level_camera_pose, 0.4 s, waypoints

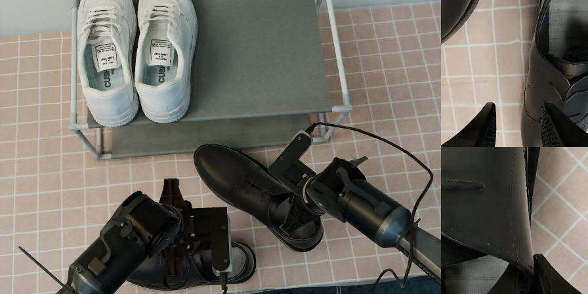R 148 843 154, -3 99 10, 66 -5 75, 6. L -62 788 100, 12 98 13, 4 12 -99, 28. Camera 956, 0 96 29, 100 0 0
R537711288497599510566495575006 L484697275512598513504512401028

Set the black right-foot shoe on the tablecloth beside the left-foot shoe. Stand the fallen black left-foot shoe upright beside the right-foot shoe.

R509711295494599515526487596000 L457687282511588547550536421028
